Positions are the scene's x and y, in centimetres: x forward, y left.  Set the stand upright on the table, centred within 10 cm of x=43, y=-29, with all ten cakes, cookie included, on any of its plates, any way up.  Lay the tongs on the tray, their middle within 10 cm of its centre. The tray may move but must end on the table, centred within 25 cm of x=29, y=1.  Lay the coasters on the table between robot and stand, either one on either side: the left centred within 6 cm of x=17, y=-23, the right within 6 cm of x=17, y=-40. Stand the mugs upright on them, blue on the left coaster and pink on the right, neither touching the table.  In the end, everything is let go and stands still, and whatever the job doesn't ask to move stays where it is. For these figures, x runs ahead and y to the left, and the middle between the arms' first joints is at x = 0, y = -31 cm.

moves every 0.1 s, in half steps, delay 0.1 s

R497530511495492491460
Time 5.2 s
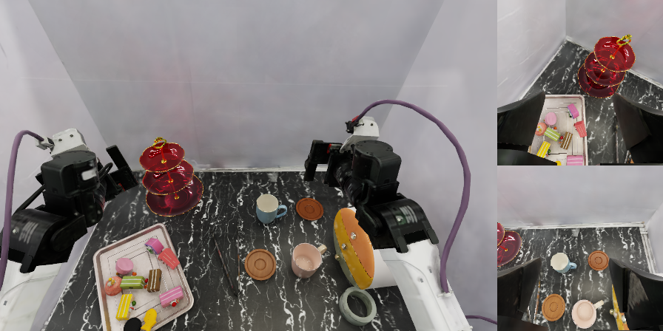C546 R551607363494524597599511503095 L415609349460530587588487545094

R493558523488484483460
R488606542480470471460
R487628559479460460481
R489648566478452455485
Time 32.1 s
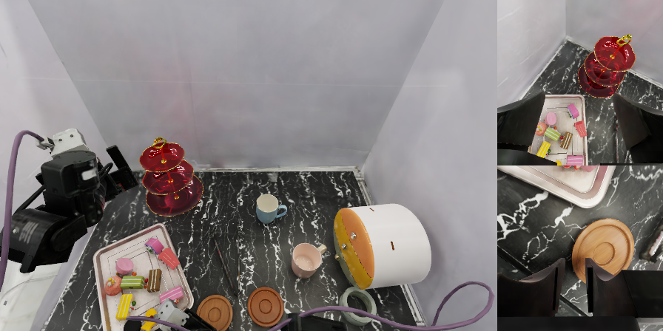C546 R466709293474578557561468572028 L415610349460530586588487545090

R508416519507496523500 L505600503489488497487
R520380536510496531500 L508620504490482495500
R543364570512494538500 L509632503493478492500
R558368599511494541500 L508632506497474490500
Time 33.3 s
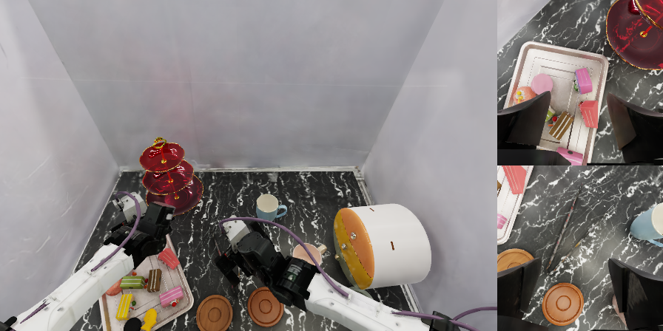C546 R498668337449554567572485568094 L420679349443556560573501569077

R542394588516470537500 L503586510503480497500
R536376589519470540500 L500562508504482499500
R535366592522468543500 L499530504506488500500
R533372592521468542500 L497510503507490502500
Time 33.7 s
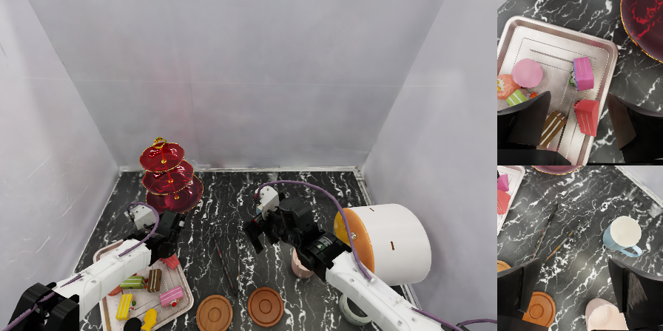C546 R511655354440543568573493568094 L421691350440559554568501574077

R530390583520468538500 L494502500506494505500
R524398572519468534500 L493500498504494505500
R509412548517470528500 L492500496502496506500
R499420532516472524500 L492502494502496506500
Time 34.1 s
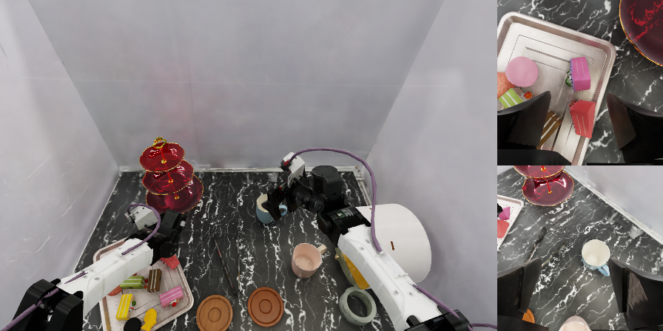C546 R521644370432531567570500571094 L422691350440559554566498575077

R486440509514476517500 L492502494500498506500
R480454496510480513500 L492502496
R480464489509484510500 L495500497
R482468489509488508500
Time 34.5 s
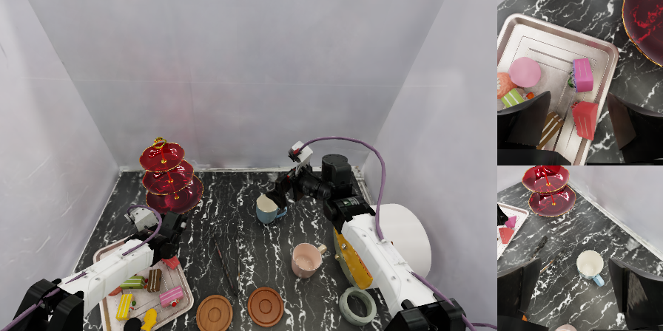C546 R522640372427526563566501575094 L421691350438557554566500575077

R483470493509490508500
R485470492509490508500
R487472493509492508500
R490478495506494505500
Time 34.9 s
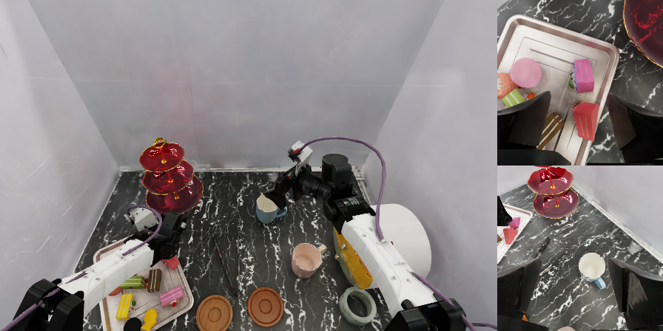C546 R520638372425524562563501577094 L421692350438557554565500576077

R494484495
R497490497
R499496496
hold
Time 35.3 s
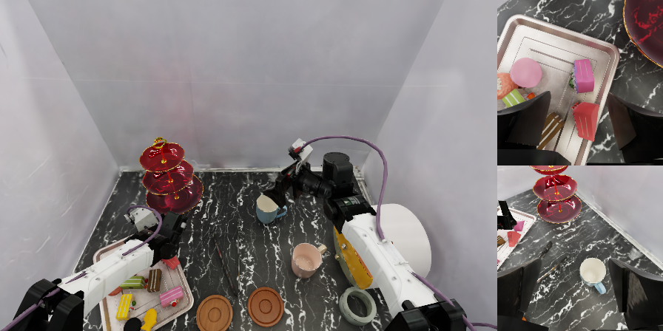C546 R519636372423521561562500578094 L421692350438557554565500576077

hold
L497504524505504496500
L493508546511508495500
L483526553511508495500
L475542554509506495500
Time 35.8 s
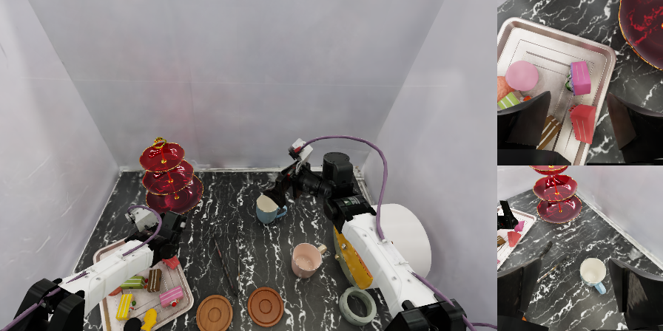C546 R519636372423521561562500578094 L420693353439555557567497574077

L479560534503504495500
L491568518501502496500
R502504499 L500560506499502496500
R503506501 L503548503497502497500
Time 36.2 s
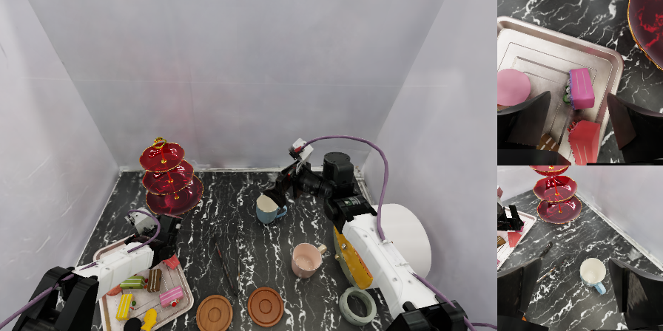C546 R520635371423521561562500578094 L416703354438555556567500575077

R503508501 L503526501497502497460
R503506501 L504510499499502496460
R501506502 L504504499499502496460
R501504502 L504502501499502496460
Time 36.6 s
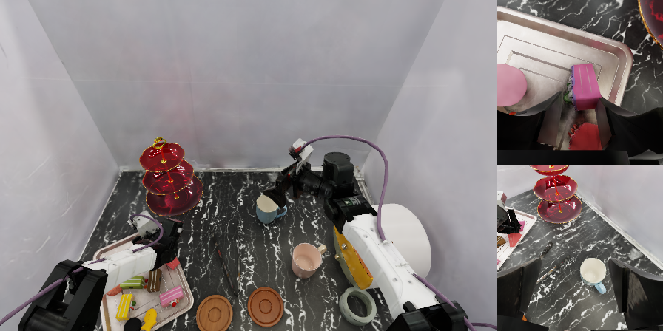C546 R520636371423521561562500578094 L416706354438556555567501575041

R501504502 L504502501499500496460
L504502501499500496461
L504502501
hold
L504486499
L508470498
L510450497
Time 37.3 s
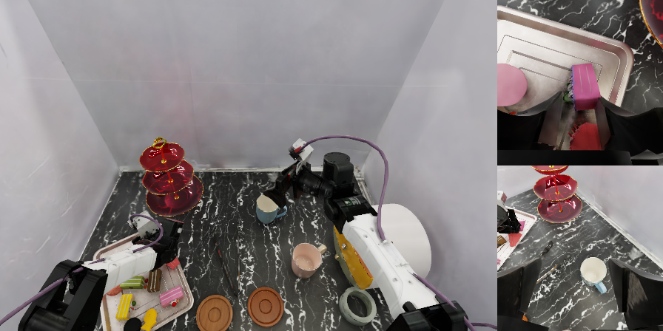C546 R520636371423522561562500578094 L416706353438556554566502575040

L511428496
L509424501505500496490
L511430503507502496490
L509452503
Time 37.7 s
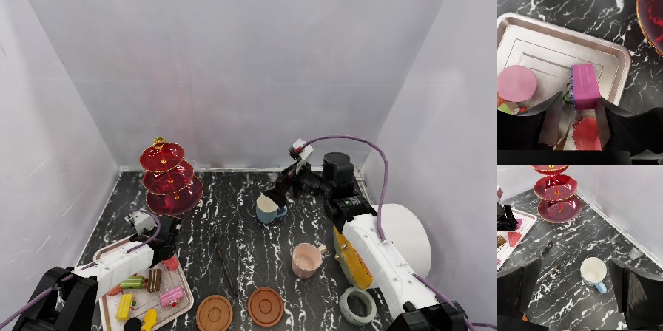C546 R520636371423522561562500578094 L416699353438557554566502575040

L507468502
L508474506
L509474510505500496490
L510472512507500496490
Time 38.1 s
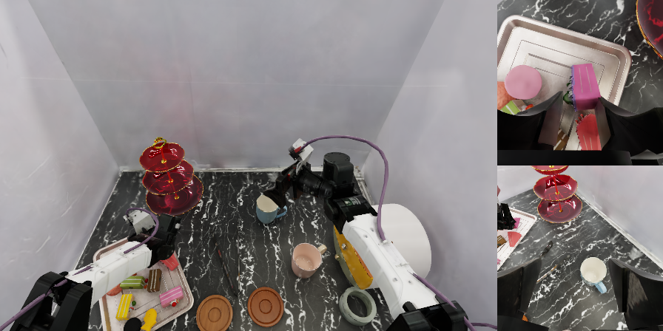C546 R520636371423522561562500578094 L415698351437558552566504575040

L510472513507500496490
L510476513508500498490
L507484508506500498490
L503492503
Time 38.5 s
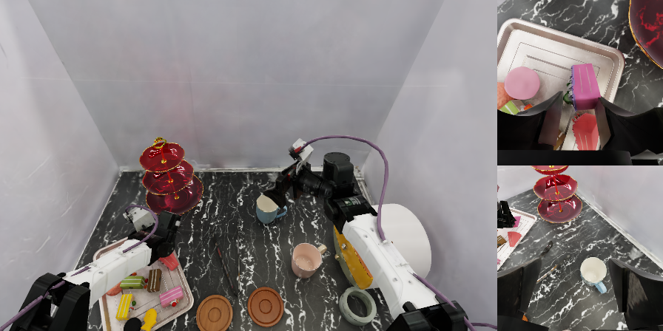C546 R520636371423522561562500578094 L417695353438557554567501575040

L498498501
hold
hold
L518488538516504505490
L537478579533510511490
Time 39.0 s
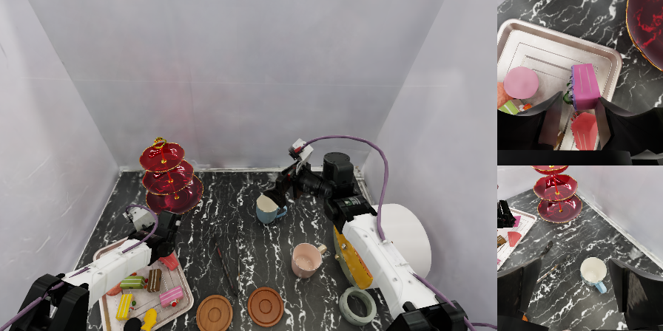C546 R520636371423522561562501578094 L417695353439557555567500575040

L559472603541514517490
L568472611543516522490
L564478597537516526490
L558476585535514525490
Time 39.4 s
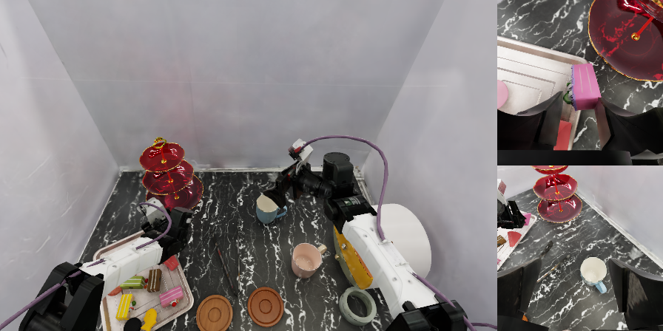C546 R520636371423522561562501578094 L428693366442543569574493567040

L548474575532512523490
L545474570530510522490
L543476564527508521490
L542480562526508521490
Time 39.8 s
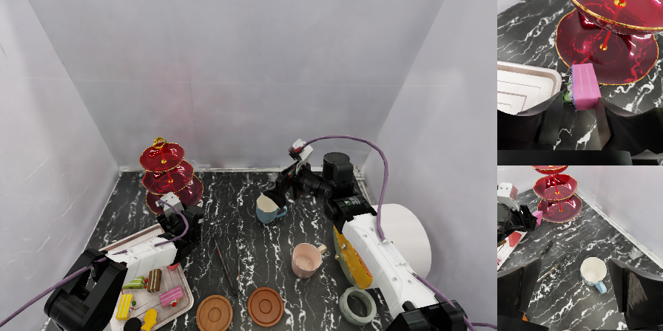C546 R520636371423522561562501578094 L436691375445529578580492560040

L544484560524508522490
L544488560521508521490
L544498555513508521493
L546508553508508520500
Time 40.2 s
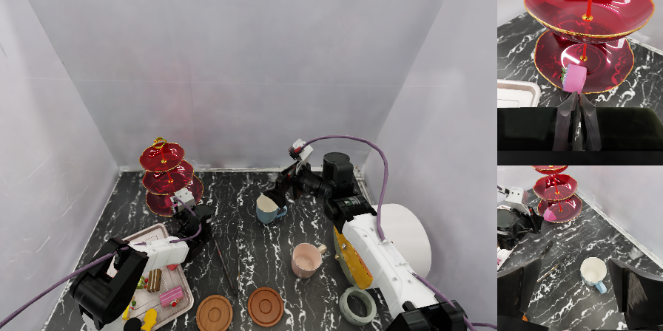C546 R520636371423522561562501578094 L443690384447517583584494555000

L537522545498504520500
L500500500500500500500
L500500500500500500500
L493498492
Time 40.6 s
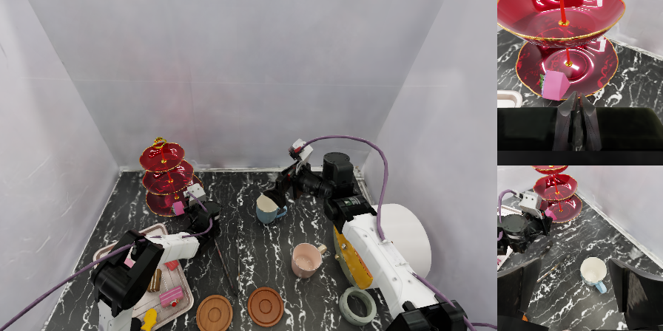C546 R520636371423522561562501578094 L447690388448514584585497553000

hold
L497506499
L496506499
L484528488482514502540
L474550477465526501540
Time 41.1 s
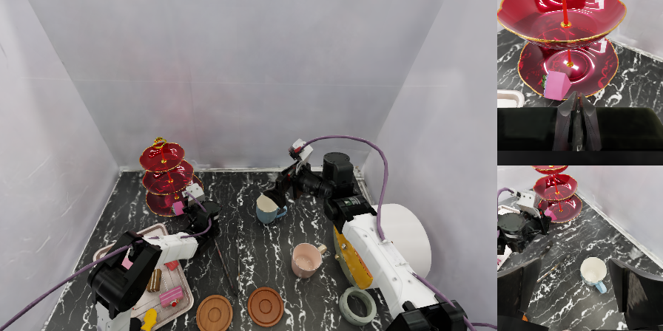C546 R520636371423522561562501578094 L448690388449514585585497552006

L458556467453538496540
L439550467450542493532
L438534482461536489529
L445530492469532489518
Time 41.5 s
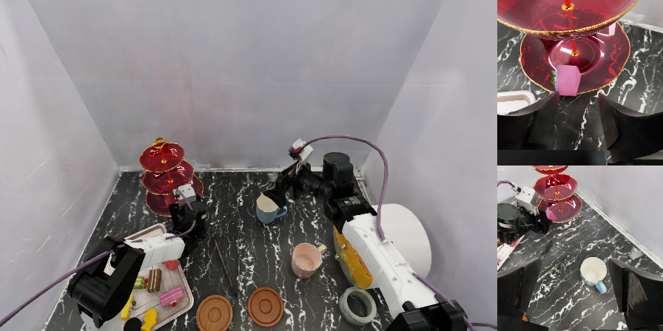C546 R520636371423522561562501578094 L438693385461532587592503540069

L468524525484526490500
L480520550498520492500
L487526559503512497500
L491534566506508498500
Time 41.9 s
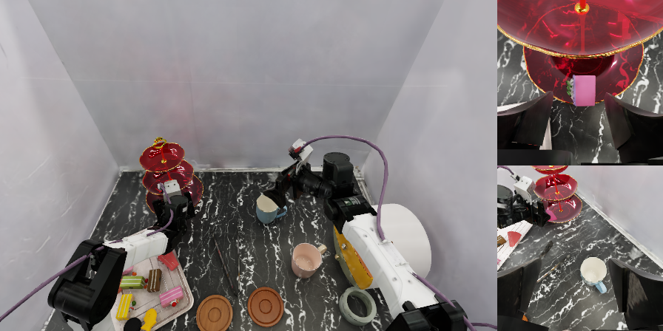C546 R520636371423522561562501578094 L432694389469537587594500534070

L492538555504506501500
L491534545
L491522524500502500460
L492516509498502501460
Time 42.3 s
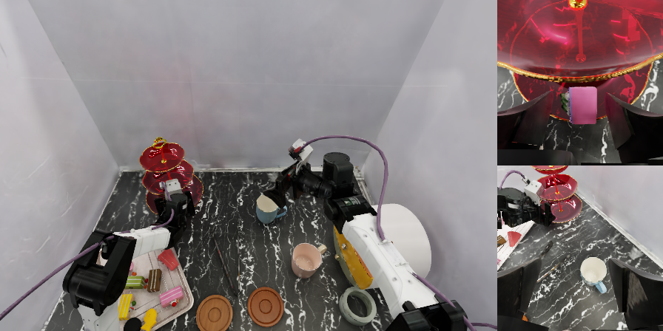C546 R520636371423522561562501578094 L431701394469539587594501533060

L495510504500502500460
L497510503500502500461
L497510503500502500461
L497510503500502500462
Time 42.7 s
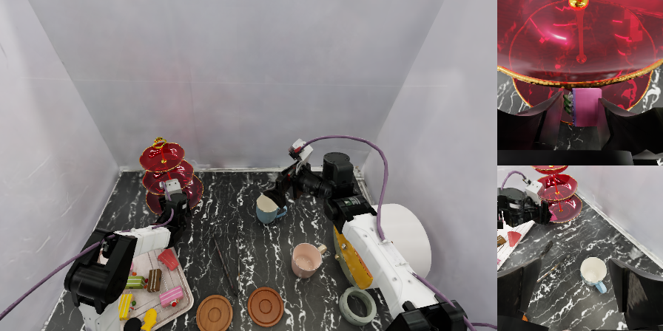C546 R520636371423522561562501578094 L431701394469539587594501533040

L497510503
L497510503
L496498501505502503490
L497488499510502505490
L499482496514500506490
